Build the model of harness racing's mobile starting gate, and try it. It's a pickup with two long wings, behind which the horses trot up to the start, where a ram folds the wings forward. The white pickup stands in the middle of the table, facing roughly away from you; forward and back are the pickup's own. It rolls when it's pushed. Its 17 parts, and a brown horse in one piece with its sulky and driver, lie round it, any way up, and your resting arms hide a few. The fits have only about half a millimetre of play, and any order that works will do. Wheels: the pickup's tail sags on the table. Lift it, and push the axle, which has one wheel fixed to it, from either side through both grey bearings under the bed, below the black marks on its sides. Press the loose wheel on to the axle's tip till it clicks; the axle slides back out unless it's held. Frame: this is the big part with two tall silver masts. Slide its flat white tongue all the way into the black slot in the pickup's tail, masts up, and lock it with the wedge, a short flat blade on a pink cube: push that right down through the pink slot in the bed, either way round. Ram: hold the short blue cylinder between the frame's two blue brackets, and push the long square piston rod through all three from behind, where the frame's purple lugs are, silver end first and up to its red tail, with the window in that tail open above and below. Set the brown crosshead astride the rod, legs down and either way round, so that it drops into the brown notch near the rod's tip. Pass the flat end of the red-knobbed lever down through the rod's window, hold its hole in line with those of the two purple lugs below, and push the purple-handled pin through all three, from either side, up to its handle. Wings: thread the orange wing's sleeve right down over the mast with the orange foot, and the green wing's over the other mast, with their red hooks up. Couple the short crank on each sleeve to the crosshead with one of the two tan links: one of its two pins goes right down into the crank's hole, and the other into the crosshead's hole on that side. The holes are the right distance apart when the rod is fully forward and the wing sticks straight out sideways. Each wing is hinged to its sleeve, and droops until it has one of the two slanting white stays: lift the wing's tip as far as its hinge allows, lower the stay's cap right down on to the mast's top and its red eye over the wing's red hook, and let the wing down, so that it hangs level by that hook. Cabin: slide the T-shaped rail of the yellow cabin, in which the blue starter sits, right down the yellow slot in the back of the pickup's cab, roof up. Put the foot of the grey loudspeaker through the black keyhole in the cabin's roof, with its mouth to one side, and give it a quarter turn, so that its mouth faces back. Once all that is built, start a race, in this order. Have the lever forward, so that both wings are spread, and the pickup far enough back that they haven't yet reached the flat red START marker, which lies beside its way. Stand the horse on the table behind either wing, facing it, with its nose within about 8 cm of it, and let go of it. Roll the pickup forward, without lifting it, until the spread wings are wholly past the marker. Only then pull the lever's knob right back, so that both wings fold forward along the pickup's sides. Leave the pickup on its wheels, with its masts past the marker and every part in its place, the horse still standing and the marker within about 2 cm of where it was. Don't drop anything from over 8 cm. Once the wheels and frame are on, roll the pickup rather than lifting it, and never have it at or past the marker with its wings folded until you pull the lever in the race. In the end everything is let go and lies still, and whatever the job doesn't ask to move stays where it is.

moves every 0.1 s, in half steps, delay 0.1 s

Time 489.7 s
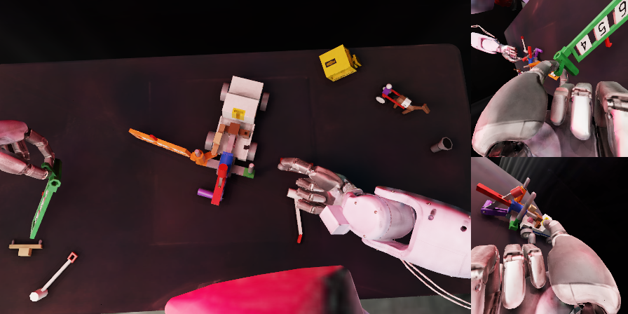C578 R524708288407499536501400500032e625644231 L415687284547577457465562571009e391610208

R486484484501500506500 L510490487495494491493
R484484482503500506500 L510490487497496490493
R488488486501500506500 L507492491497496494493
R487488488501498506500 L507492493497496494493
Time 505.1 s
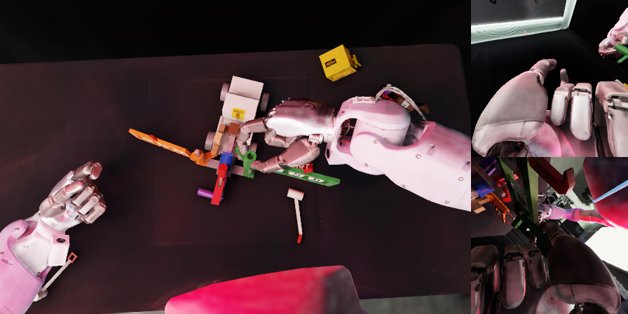C578 R508679289432561460553504415017e616631248 L433676279563423511559556558018e395650193

R504508501504500499490
R504508501
R502506500502498498490
R502506500
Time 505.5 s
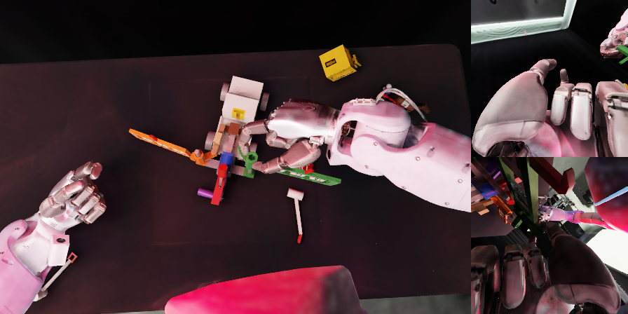C578 R508680289432562461553505416017e616631248 L433676279563423511559556558018e395650193

R502506500 Le503508492
R502506500502500498490 Le503508492
R502506500
R502508500
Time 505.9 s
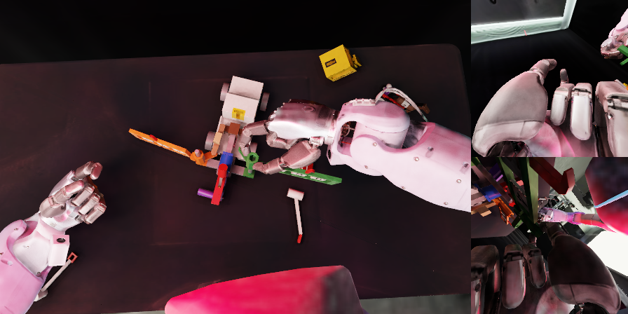C578 R509681289433564461554505416017e616631248 L433676279563423511559556558018e395651192

R502508502
R500508500502500500490
R500508500
R502506500
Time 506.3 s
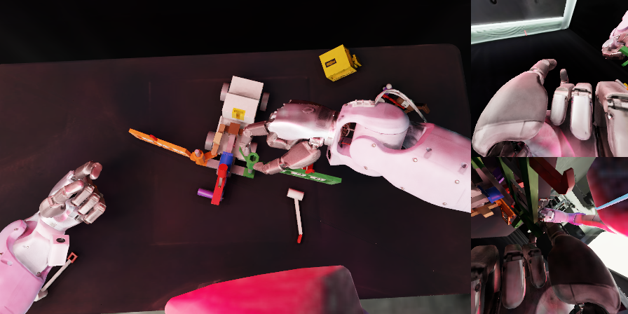C578 R509683289433564462554506416017e616632248 L433676279563423511559556559018e395651192

hold
hold
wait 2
R500504500
R500506500
